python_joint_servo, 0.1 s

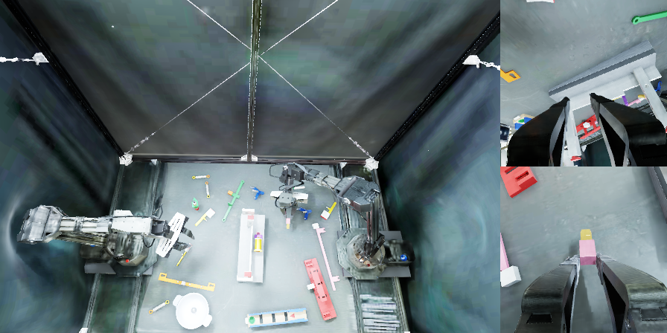R joints -45 26 10 31 91 -128, 137 -168 65, -73 -3 -68, 17 96 -22, 14. L joints 2 -38 50 1 51 -151, 7 214 168, 2 -45 -89, 88 -41 22, 18. Camera -219 19 1244, 45 -2 -89, 1 -100 2
right.servo_j([-0.779, 0.453, 0.176, 0.545, 1.585, -2.237])
right.gripper.move(0.014)
left.servo_j([0.043, -0.659, 0.868, 0.011, 0.897, -2.635])
left.gripper.move(0.018)

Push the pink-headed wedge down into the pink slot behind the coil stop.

right.servo_j([-0.661, 0.371, 0.210, 0.408, 1.544, -2.110])
right.gripper.move(0.000)
